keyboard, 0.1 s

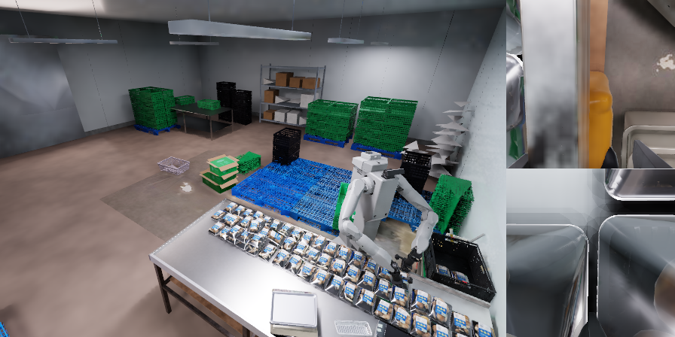R 1169 1707 1266, 41 89 -19, -52 5 -85, 0. L 1285 1709 1440, -24 97 8, 54 6 84, 53. Base. Camera 1727, 0 45 89, 100 0 0

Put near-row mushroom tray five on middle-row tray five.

R> d4 r1 w4 L> a2 s4 k1
